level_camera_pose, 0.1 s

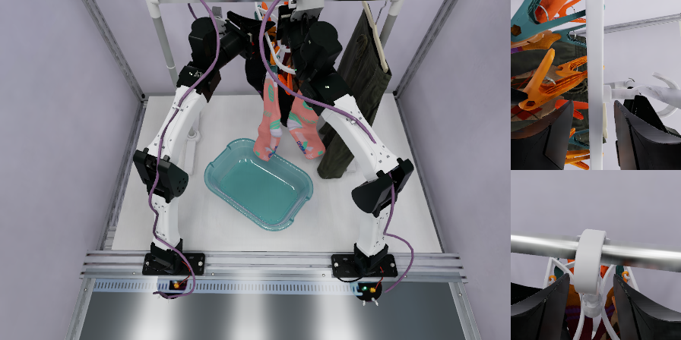R 72 418 687, -16 -29 94, 99 -2 16, 43. L 22 474 694, 70 -7 71, 5 -99 -15, 42. Camera 962, -3 87 49, 100 3 0
R518604422484471594599498516043 L505618424570493571505401485042

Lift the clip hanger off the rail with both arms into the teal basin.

R518604422484471594599498516042 L505618423569493572505401485042
